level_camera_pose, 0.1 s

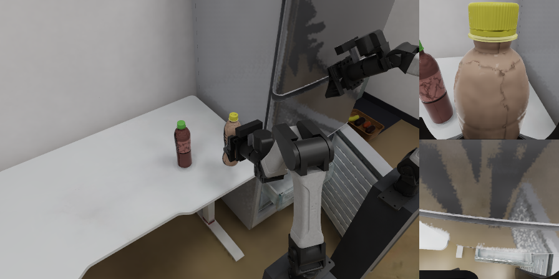R 434 603 883, -46 67 58, 78 -2 63, 74. L 77 788 794, -52 22 82, 85 4 53, 52. Camera 913, 0 68 73, 100 1 0
R608651471454567558578498563074 L519697448448522582585504553052

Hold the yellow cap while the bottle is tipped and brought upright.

R599647463451566557575499566074 L521687442427513567568501574012
